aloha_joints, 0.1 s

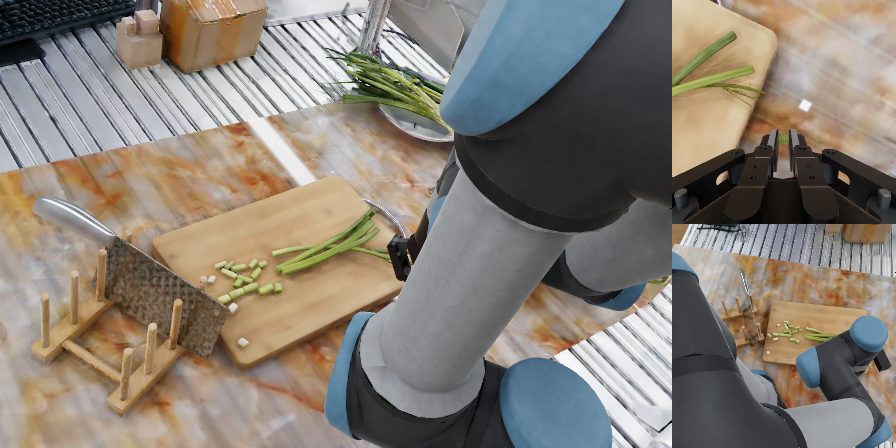R joints -232 -99 153 -144 -90 11, 267 -123 52, 0 0 -100, -89 -46 0, 10. Camera -112 492 803, 49 -54 -69, -56 -80 23
[-4.049, -1.730, 2.675, -2.512, -1.571, 0.184, 0.12]

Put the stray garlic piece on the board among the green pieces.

[-3.826, -1.783, 2.565, -2.349, -1.570, 0.449, 0.00]
